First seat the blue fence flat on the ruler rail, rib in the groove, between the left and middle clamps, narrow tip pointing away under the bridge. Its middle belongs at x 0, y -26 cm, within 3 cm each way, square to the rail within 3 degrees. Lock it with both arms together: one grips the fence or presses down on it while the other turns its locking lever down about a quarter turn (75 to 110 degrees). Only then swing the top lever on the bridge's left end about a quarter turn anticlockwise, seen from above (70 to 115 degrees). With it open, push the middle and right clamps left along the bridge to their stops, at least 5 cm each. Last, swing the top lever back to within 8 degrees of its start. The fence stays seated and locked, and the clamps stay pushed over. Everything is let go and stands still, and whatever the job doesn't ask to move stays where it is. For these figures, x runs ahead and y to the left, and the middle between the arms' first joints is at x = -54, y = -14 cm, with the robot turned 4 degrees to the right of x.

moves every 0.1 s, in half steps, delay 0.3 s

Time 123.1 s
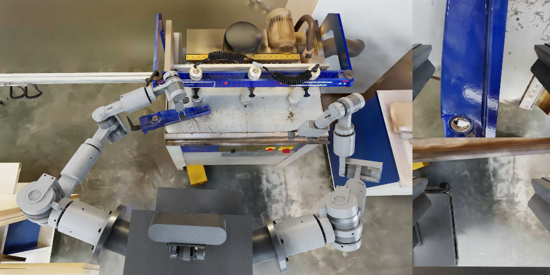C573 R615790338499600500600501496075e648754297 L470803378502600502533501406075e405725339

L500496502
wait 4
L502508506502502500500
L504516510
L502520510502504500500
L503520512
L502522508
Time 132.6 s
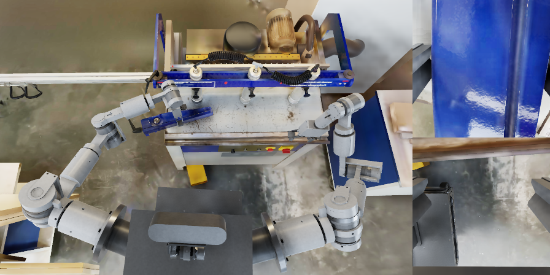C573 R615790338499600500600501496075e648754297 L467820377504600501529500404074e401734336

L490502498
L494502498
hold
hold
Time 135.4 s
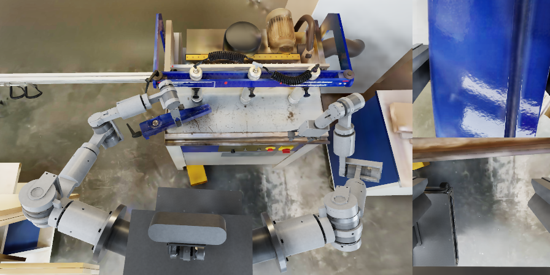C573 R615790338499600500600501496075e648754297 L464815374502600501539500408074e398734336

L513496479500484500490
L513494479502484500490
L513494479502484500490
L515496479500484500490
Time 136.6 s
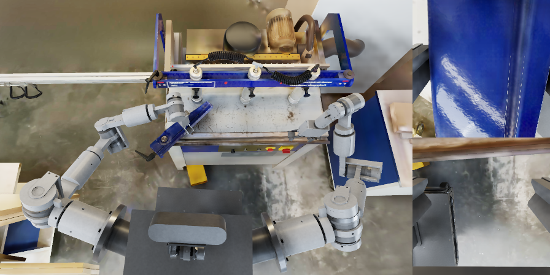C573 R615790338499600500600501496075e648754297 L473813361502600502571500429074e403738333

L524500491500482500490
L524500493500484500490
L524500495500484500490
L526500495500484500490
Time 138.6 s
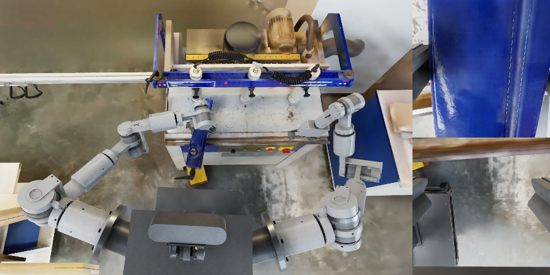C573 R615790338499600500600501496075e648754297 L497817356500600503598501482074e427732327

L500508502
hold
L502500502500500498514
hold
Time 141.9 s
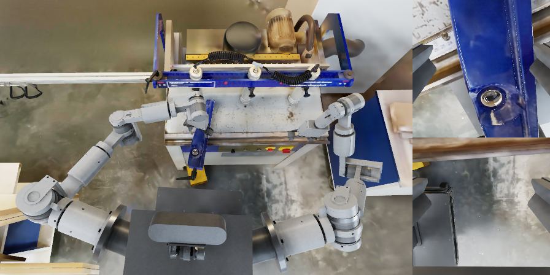C573 R615790338499600500600501496075e648754297 L493805349503600491591494458074e420724334

L414456464498538490500e422532503
L415458474502536490500e424528501
L419464482506530492500e432522499
L431472489506524494500e446518496
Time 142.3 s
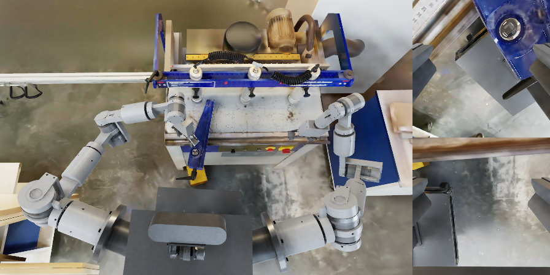C573 R615790338499600500600501496075e648754297 L478796337506599484572485432074e403731337

L448480494504518496500e460514496
L468488495504510498500e478508497
L488496499e490502498
hold
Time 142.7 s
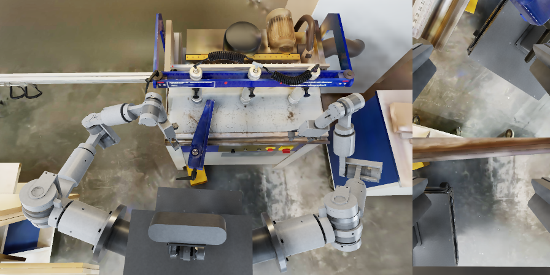C573 R615790338499600500600501496075e648754297 L462788333508599485554483418074e390736336

hold
hold
hold
R488504507500502502500e492502504
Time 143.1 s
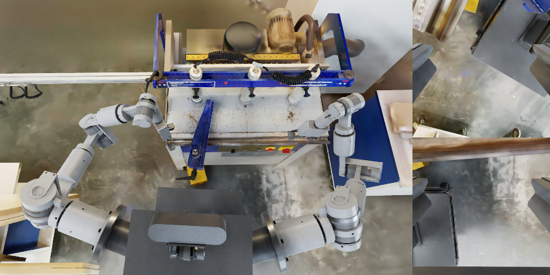C573 R615790338499600500600501496075e647754297 L459787332508599486552484416074e388737336

R459510526500506506500e469508515
R420518550499510512500e437514531
R381524567497514518500e408518544
R345528577495516518500e380514551
R319528576495514514500e360504554
R299524569494512510500e342492551
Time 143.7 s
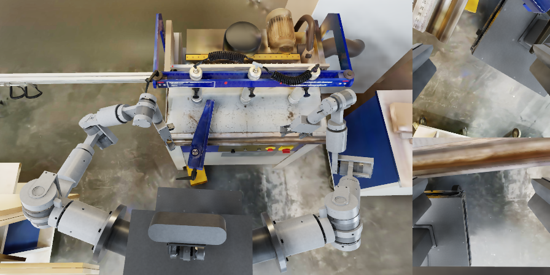C573 R603793346492600500599508490075e638756302 L459787332508599486552484416074e388737336

R286520556494508506500e328478546
R285516538496504498500e327466532
R291510517500500492500e327452520
R308506503503496488500e340448505
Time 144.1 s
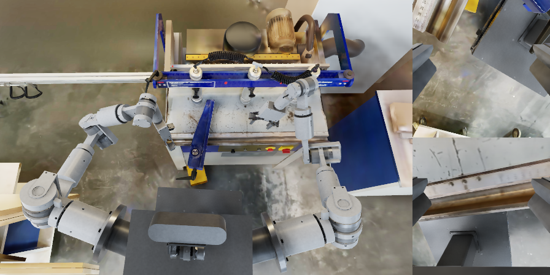C573 R564799361483598497596516479075e608756312 L459787332508599486552484416074e388737336

R333502489507492484500e356444492
R361496482511490481500e375446484
R393496481513492483500e403456478
R423496483511494487500e429468479
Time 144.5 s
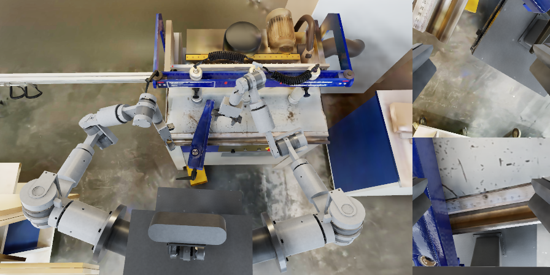C573 R521802365490599497597509479075e574747315 L459787332508599486552484416074e388737336

R458496490506496494500e459480486
R484496497e486492495
hold
hold
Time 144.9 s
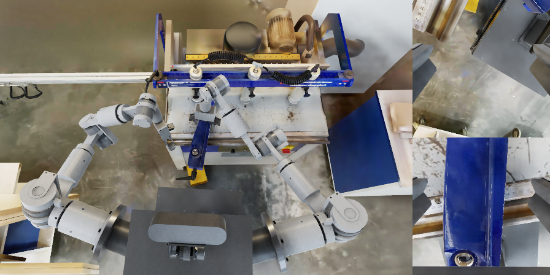C573 R501802361501600504599500484075e555739312 L459787332508599486552484416074e388737336

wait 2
R500510504
R500520506
R500522506
R502522506
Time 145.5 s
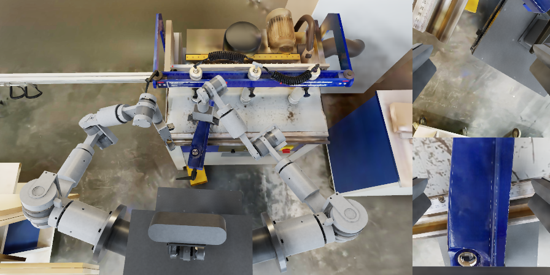C573 R500802361501600505599500484075e553738311 L459787332508599486552484416074e388737336

R502522506
R502522506
R500522504
R500522502
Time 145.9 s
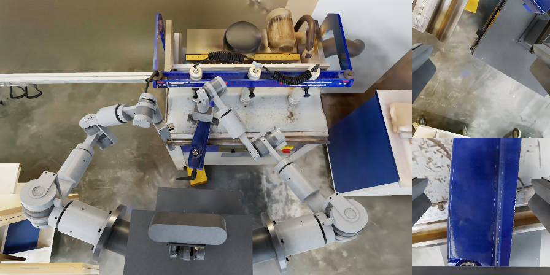C573 R500806363501600505599500484075e553739311 L459787332508599486552484416074e388737336

R500522500
R500520498
R502520496
R500520494
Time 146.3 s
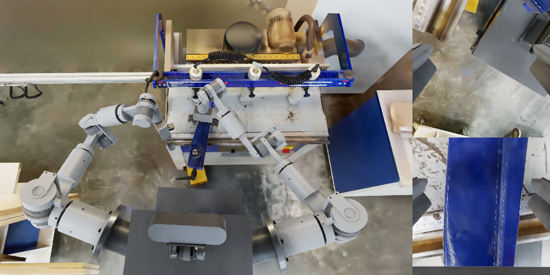C573 R500811364501600505599500484075e554740310 L459787332508599486552484416074e388737336

R498518490
R497516488
R497514486
R497512484
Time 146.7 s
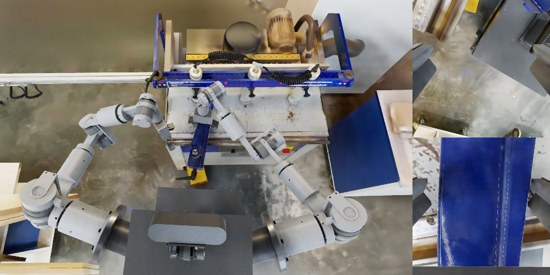C573 R500815363501600505599500484075e554742309 L459787332508599486552484416074e388737336

R497510482
R497510482
R495510484
R495508484
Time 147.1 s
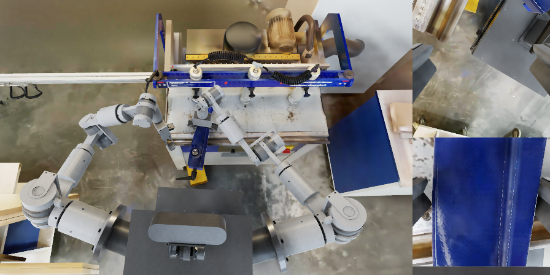C573 R499818360501600505599500484075e554744307 L459787332508599486552484416074e388737336

R500504490
R500502496
hold
hold
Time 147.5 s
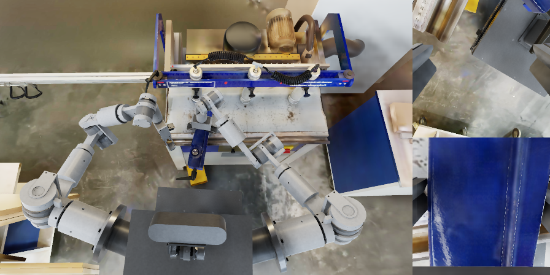C573 R498819357501600505599500485075e554746305 L459787332508599486552484416074e388737336

hold
R502500500500502500460
R502500500500500500460
R500502500500500500460
R498500500500500500460
R500500500500500500460
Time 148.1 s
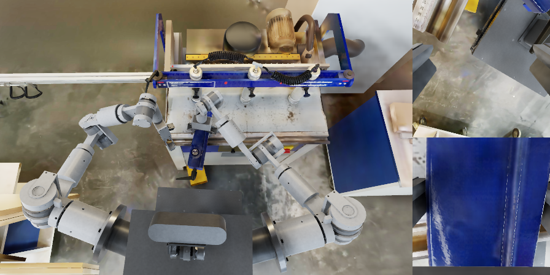C573 R499820356501600505599500484074e554747305 L459787332508599486552484416074e388737336

R502492500
R500482500
R500480500
R498480502
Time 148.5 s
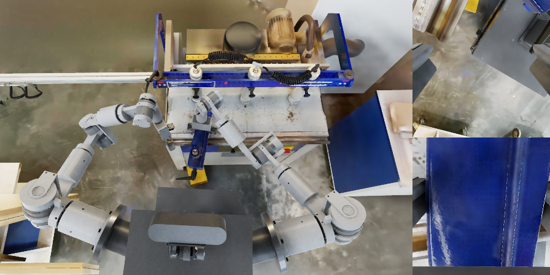C573 R499820356501600505599500484074e554747305 L459787332508599486552484416074e388737336

R498480500
R498478500
R498478500e507492514
R498480500e507492514
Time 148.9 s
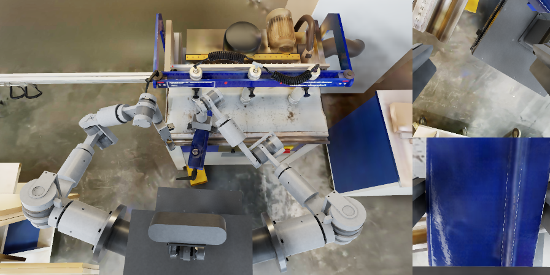C573 R499817356501600505599499484074e554746305 L459787332508599486552484416074e388737336

R500488502
R500496502
hold
hold
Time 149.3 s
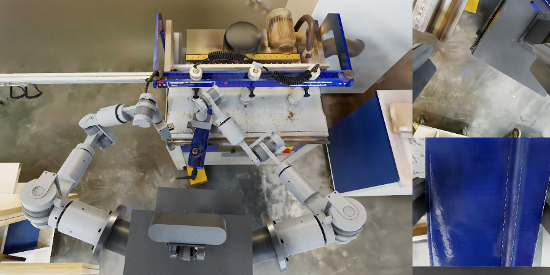C573 R499812356501600505599499484074e554744307 L459787332508599486552484416074e388737336

hold
R506500508500496500490 L508504496502502498500
R513500515500494500490 L518510493504504494500
R517498519500494500490 L522510493504506492494
R517498517498492500490 L522510493504506492494
R517500517498492500490 L522510493504506494493
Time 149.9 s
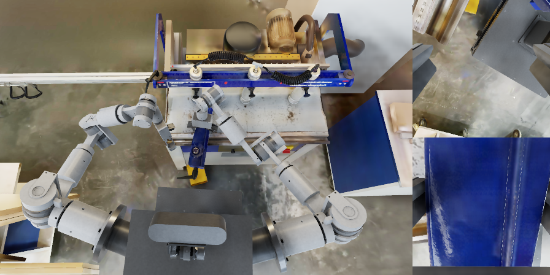C573 R500812357501600505599499485074e555744308 L460788332510599487551484415074e388737336

R517500519500492500490 L522510493504506494500
R519500519500492500490 L522510493504506492495
R519498517500494500490 L522510491504506492500
R517498517500494500490 L520510493506506492494
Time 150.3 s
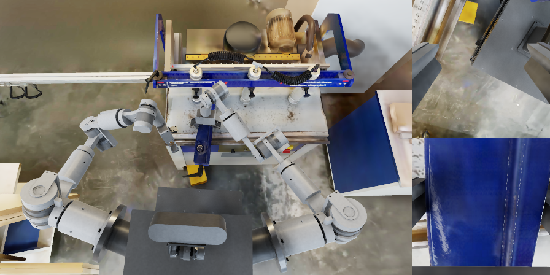C573 R503812360501600504600499491074e558743311 L465790331515598490546484413067e387740334

R517500517498492500490 L522510493506506492500
R517500519498494500490 L522510491504504494495
R517498519500494500490 L520510493504504494500
R517498517 L520512493504506492495
